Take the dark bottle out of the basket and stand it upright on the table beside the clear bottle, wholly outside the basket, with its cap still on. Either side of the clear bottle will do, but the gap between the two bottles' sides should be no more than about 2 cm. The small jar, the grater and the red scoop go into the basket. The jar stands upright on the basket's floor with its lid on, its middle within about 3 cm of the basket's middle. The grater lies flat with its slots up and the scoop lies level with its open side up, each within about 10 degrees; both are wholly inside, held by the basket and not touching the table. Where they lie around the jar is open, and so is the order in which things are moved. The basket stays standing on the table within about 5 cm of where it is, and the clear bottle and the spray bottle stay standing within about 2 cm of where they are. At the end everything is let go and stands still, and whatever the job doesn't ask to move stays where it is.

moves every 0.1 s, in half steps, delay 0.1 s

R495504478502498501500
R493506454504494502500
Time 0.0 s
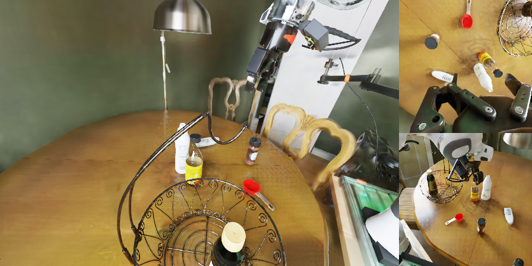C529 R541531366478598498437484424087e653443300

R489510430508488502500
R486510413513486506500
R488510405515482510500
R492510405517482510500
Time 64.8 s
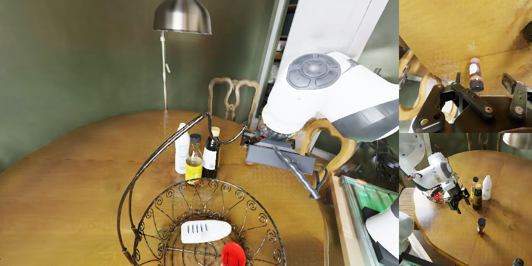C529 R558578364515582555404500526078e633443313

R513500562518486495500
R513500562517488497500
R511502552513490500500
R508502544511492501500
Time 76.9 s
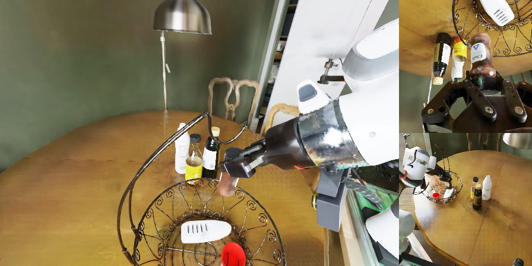C529 R519558320448570549431501427046e641442310

R445558416496476498490
R457548437496482498490
R461550443495484497490
R464548450494484499490
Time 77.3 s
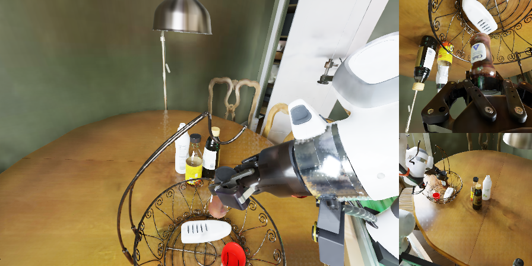C529 R513564310445570545438502421046e632442307

R468548451494484499490
R473542458494488499490
R478540463494490499490
R482536465494490499490
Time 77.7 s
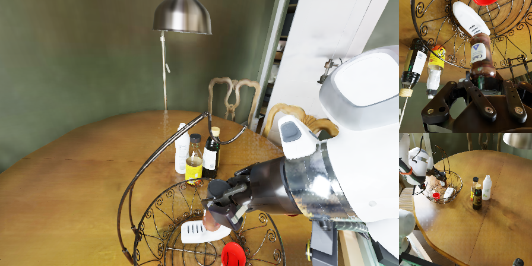C529 R510569306444571542442502419046e625443305

R484534468494490499490
R486532469494492499490
R487530472494492499490
R487530472494492499490
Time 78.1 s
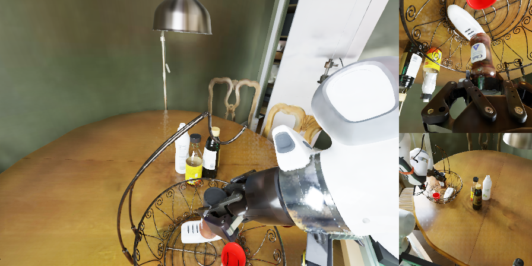C529 R508572303443572541443502418046e621444304

R489530472494492499490
R491526473494492499490
R493522477494492499490
R495518478496492500490
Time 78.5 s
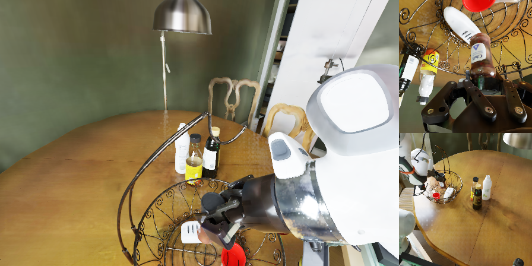C529 R507574302443572540444502417046e619445303

R496514480496494500490
R498514481494494499490
R497512483494494499490
R498512486496496500490
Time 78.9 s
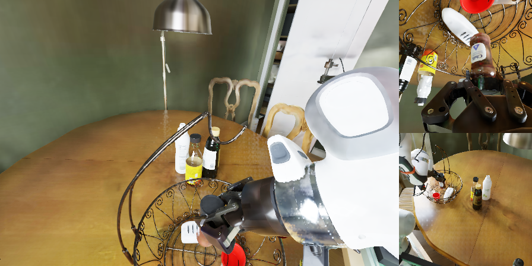C529 R507575301442572539445501416046e618445303

R499508493
R499506497
hold
hold
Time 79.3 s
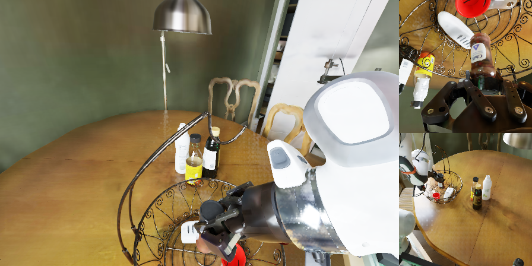C529 R507576299442573537446500416046e617446302

R500498504
hold
hold
hold
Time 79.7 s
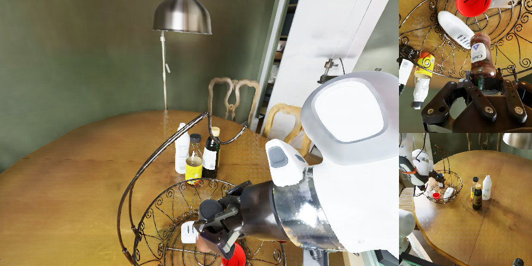C529 R507576300442573537446500416046e616446302

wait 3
R495512491500496500490
R490526484499494497490
R489540481499494497490
R486546482
R487542485
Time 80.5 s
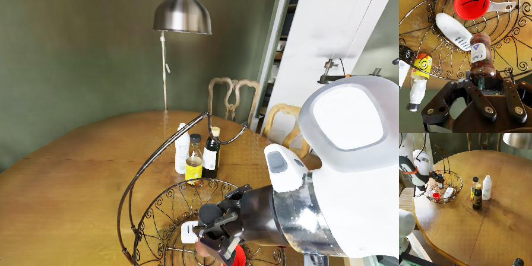C529 R506579298441573535449500414046e614447302

R489538490
R490532493
R491528496
R493524497
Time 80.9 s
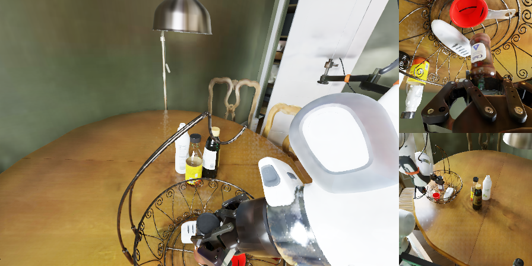C529 R506584297442573535449500414046e610448300

R495522496
R495522496
R495522497
R495516497
